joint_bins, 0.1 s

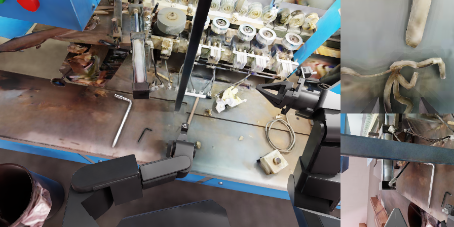R joints -34 34 -8 -113 -98 -59 67, 474 -266 350, 65 70 -28, -4 -33 -94, 0. L joints 54 -6 -90 88 62 63 -68, 404 -51 16, 20 -7 -98, -35 -94 -1, 35. Camera 230 88 766, 42 -16 -89, -18 -98 9

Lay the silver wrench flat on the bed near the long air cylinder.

128 128 128 128 128 128 128 0 128 128 128 128 128 128 128 103
